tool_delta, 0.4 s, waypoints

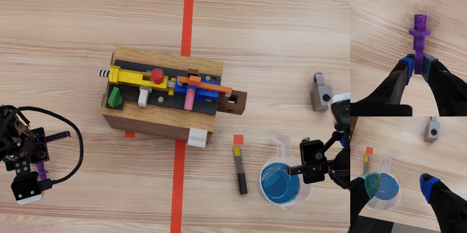R 232 638 120, -4 87 49, 99 -4 16, 49. L -263 793 119, 1 100 -4, -96 0 -27, 8. Camera 819, 0 97 24, 100 0 0

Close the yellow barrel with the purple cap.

R500500500500500500501 L496501478500499499492
